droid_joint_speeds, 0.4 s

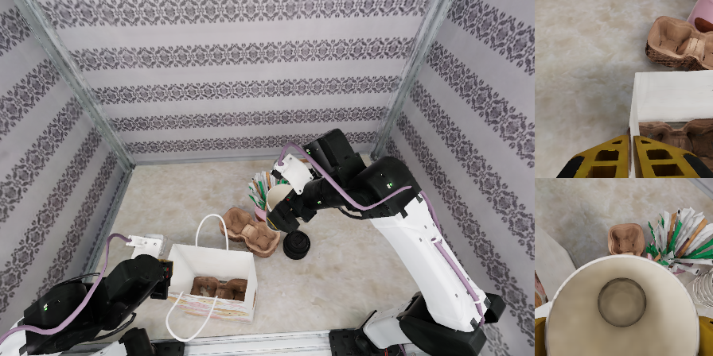R joints 36 86 118 -84 -10 -11, 245 -91 382, 39 51 -77, 77 -64 -3, 87. L joints -58 45 62 -73 -30 -37, 164 206 261, 69 -13 -71, -18 -98 0, 2. Camera -65 -38 849, 63 -2 -77, -5 -100 -2

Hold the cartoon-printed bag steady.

[0.47, -0.07, 0.05, -0.06, 0.23, 0.39, 0.08, 0.00, 0.00, 0.00, 0.00, 0.00, 0.00, 1.00]
